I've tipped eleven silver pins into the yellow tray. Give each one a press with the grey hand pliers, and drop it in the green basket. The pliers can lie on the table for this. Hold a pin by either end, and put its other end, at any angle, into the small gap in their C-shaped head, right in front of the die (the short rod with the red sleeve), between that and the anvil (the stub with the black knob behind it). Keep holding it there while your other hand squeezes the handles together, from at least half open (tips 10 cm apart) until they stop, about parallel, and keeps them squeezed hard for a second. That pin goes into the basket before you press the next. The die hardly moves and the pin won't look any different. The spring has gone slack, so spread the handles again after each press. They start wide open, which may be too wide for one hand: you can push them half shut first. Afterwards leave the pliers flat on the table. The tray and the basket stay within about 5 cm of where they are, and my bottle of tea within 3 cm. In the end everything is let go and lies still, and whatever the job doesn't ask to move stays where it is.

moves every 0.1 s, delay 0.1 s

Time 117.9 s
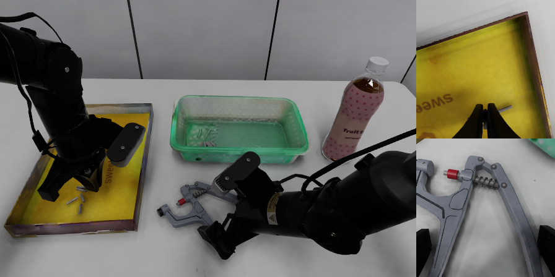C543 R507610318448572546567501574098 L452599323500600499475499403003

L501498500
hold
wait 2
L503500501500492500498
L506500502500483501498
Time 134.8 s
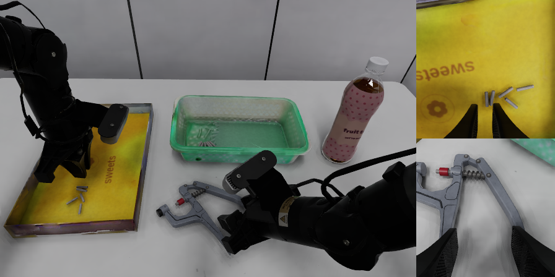C543 R512606316455572552576500566049 L444599331499600499492499400012

hold
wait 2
R496500502500497500540 L506509500500503500500
R493500505500494500540 L511518499500504500500
R490501506500491500536 L511523499500504500500
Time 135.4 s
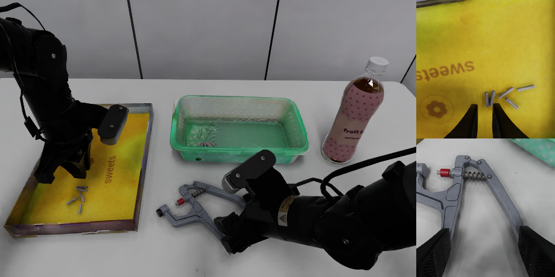C543 R510605316453571552574500568081 L445601331499600499491499400012

R491503506499491500517 L511522498500504500500
R492505505498491499506 L507517499
R492506504498491499500 L505513500
R495509502498494499500 L504509500
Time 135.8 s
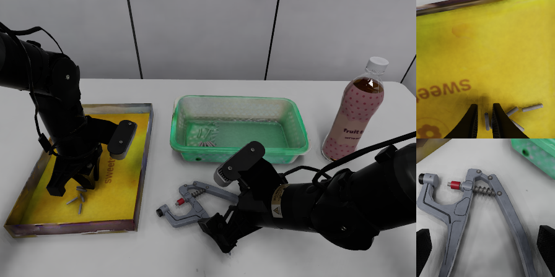C543 R506604319447571547566500575098 L447608331499600499489499401012

R499512500498496499500 L503507499
R501514500 L503504499
R501513501 L503502499
R500512501 L500501500
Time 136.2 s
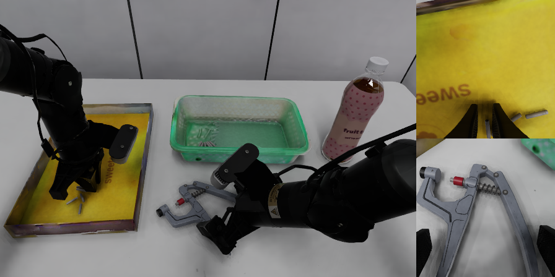C543 R506608318447573544564501577098 L447609331499600499489499401012

R500510501 L496500500
R500507501 L494500501
R501505501 L492500501
R501504501 L492499501
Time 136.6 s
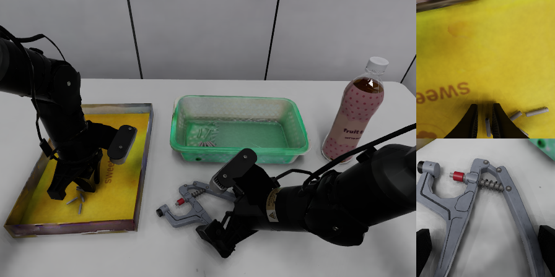C543 R506610318446572543563501577098 L445609331499600499488499401012

R501504501 L492499500
R502504501 L495499500
R501503501 L498498500
R501502501 L500500501
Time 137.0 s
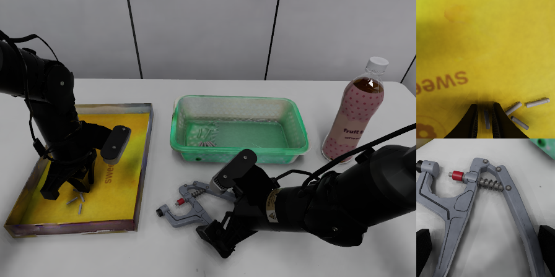C543 R506610318446572543563501577098 L443610331499600498487498401012

L500502501
L500502501
hold
hold
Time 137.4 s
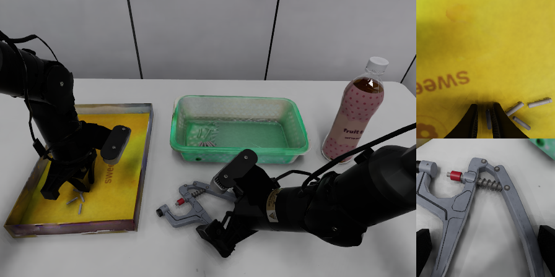C543 R506610319446572544564501577098 L443610331499600499487499401012

hold
L500501499500500500488
L500501499500500500488
hold
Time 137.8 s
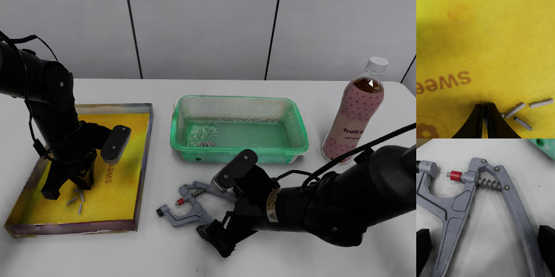C543 R506610319446572544564501577098 L443610331499600500487500401003

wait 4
L500494499
L500488499
L504479499499492500498
L508471499500484500498
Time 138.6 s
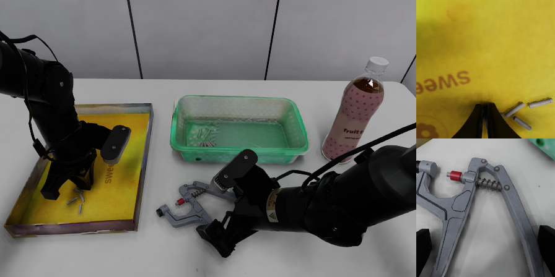C543 R506610319446572544564501577098 L443609331499600498488498401003

L511466501501477500498
L514465503502475499498
L511473503502483499498
L507482503502491499498
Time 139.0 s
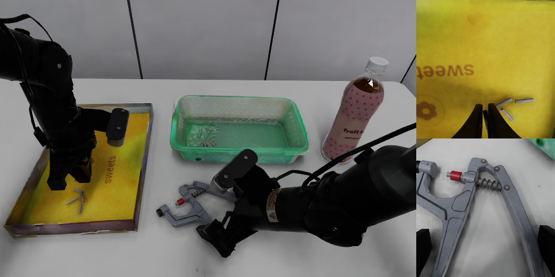C543 R506610319446572544564501577098 L446601330499600498513498401003

L505488503501497499498
L505490504
L505490504
L505491504
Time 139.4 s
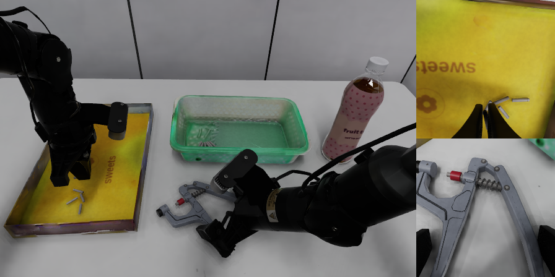C543 R506610319446572544564501577098 L446600330499600498515498401003

L504493503
L503495502
L502497501
L502499500
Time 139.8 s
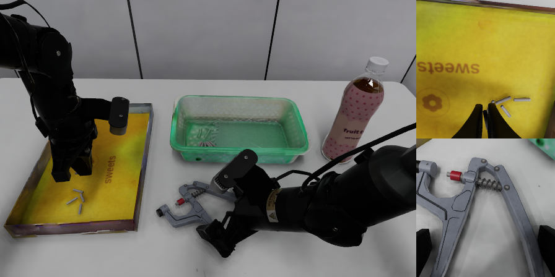C543 R506610319446572544564501577098 L446598331499600499515499401003

hold
hold
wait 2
L504500500500492500498
L508500500500484500498
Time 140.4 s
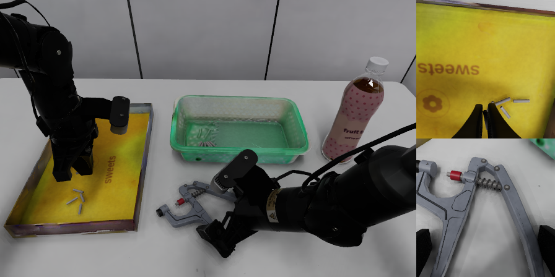C543 R506610319446572544564501577098 L447598331500600499517499401003

L512500500500478501498
L513500500500476501498
L514501499500475501498
L514503499499475501498
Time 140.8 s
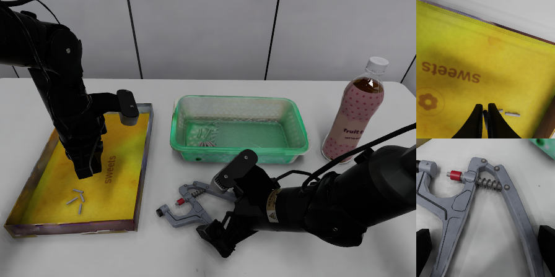C543 R506610319446572544564501577098 L452597331500600500542500409003

L516504499499475501498
L517505499499476501498
L518505499499476501498
L519504499499476501498
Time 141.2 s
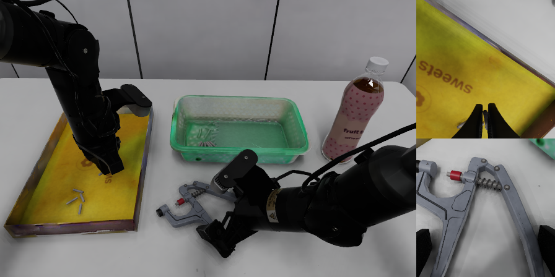C543 R506610319446572544564501577098 L458597331501600500565500424003

L520504499499475502498
L521504499499475502498
L522505499499475502498
L523505499499476501498
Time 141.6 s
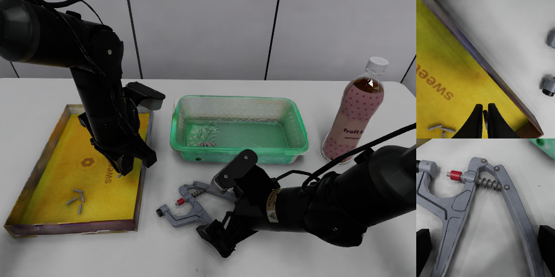C543 R506610319446572544564501577098 L467597330501600499584499446003

L522505499499476501498
L522505499499476502498
L520506499499475502498
L519507499499475502498
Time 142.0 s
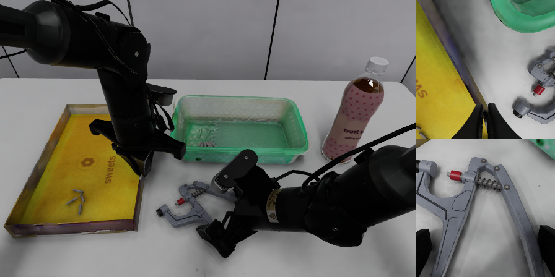C543 R506610319446572544564501577098 L475597330501600499596499471003

L516511498500475502498
L514514497500476502498
L510517496500476502498
L506519498500476501498
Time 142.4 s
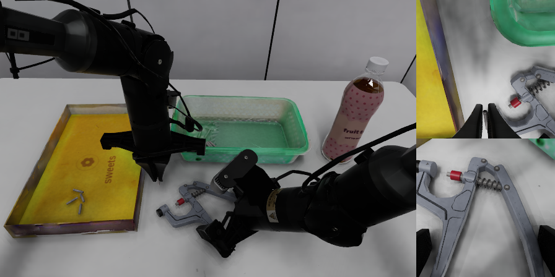C543 R506610319446572544564501577098 L480600328500600497600500499003

L503519499501476501498
L502520499501476501498
L501516499501484501498
L501515499501486501498
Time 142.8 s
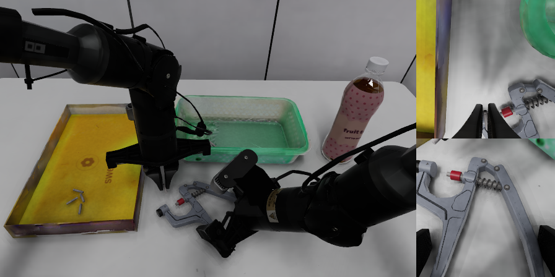C543 R506610319446572544564501577098 L482603327500600498597501525003

L500514498501487501498
L500514499501489501498
L500514498500494501498
L500514498
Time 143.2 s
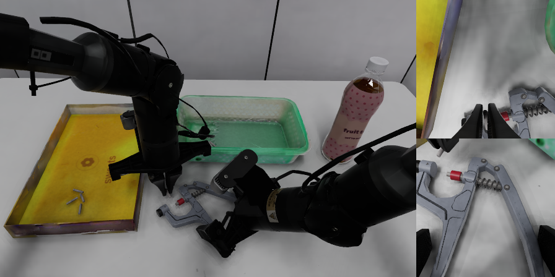C543 R506610319446572544564501577098 L482605326500600498593501537003

L500512499
L500512498
L500512498
L500511498
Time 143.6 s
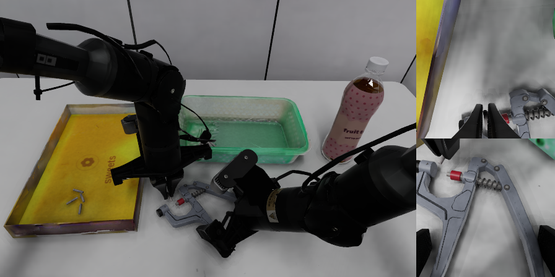C543 R506610319446572544564501577098 L483607325500600498593501537003

L499509499
L499508500
L498508501
L498507501
L498507501
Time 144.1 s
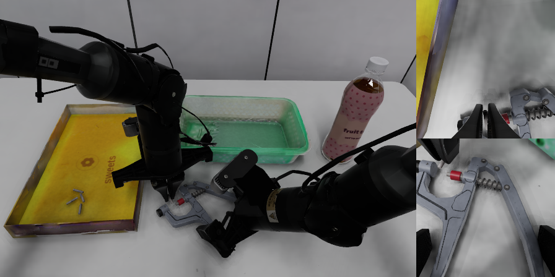C543 R506610319446572544564501577098 L483608325500600498593501537003

L498506500
L498504501
L499502501
hold
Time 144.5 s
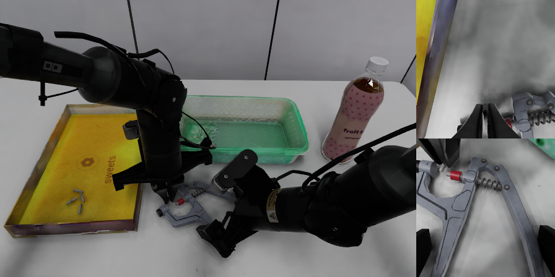C543 R506610319446572544564501577098 L483609325499600498593501537003

hold
hold
R500500499500502500500
R500500499500504500500
R500500498501505500489
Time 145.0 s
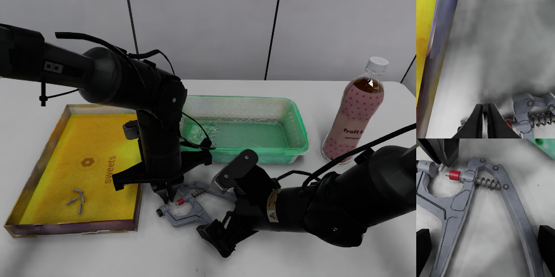C543 R507611319447572545566501575098 L483610325499600498593502537003

R497499496501506500489
R496499494501506500485
R495498494501506500490
R495498494501506500486
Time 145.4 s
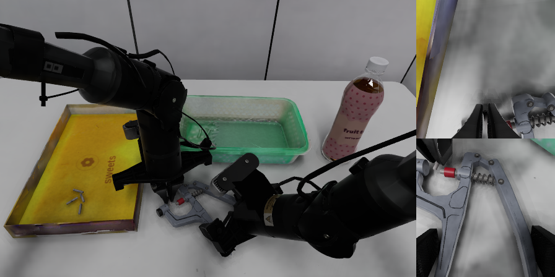C543 R506611318451573548571501570079 L483610325499600498593502537003

R495497495501506500490
R495496495501506501487
R495496496501507501491
R496496497501505501488
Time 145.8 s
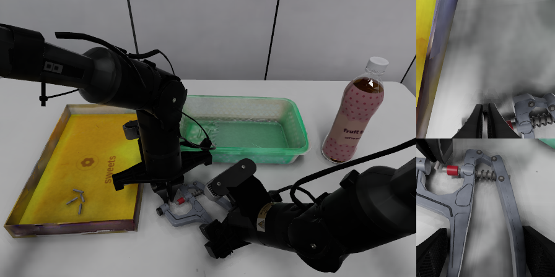C543 R505611316455573552576501565063 L483610325499600498593502537003

R497496499501502501492
R497496500
R497496500
R497496500
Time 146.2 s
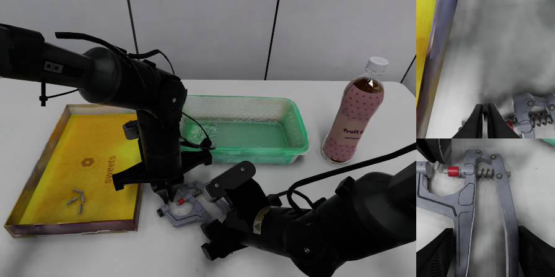C543 R505611315457573553578501563055 L483610325499600498593502537003

R497496500
R498496501501500501460
R498496501501500500460
R498497501501500500460
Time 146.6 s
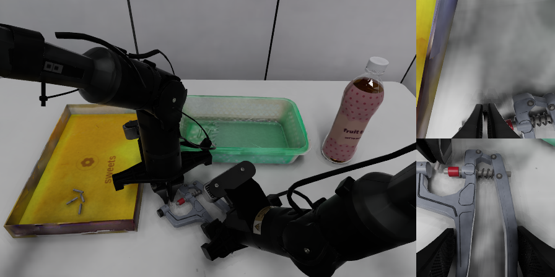C543 R505611315457573553578501563054 L483610325499600498593502537003

R498497500501499500460
R498497501501500501460
R498497501
R498497501
R499498501
R499498501
R499498501
R499498501
R499498501
R499498502
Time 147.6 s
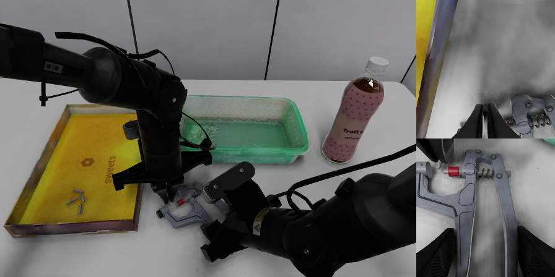C543 R505611315456573553577500563054 L483610325499600498593502537003

R499498502
R499498502
R499498502
R500499501
R500499501501500500515
R500499501500500500515
R500500500500500500512
R502506497
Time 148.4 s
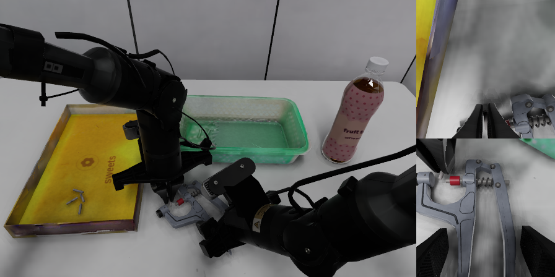C543 R504609316455570555578500563067 L483610325499600498593501537003

R503508497497499498500
R502507497498499498500
R502507497498500498500
R502507496498499498500
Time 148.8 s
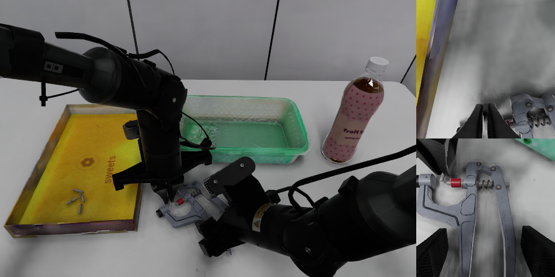C543 R504609316455570555578500563067 L483610325499600498593501537003

R502505497
R502503498
R501502499
hold
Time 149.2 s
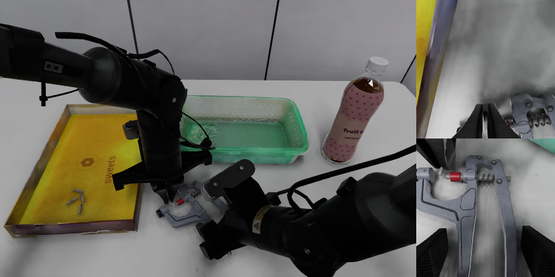C543 R504610315456572554577500564067 L483610325499600498593501537003

hold
hold
hold
R501494500 L501486503502498499498
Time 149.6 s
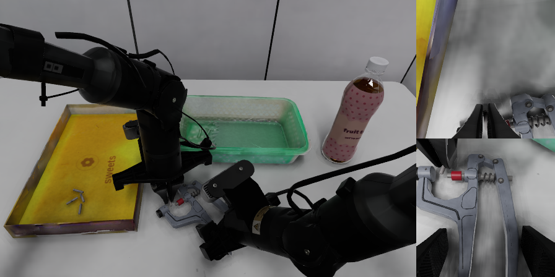C543 R504610315455572553577500564067 L483610325499600498593501537003

R501487500 L503473506503497498498
R501484500 L505461511505495496498
R501483501 L506454513507493495498
R501485501 L505455512506492495498
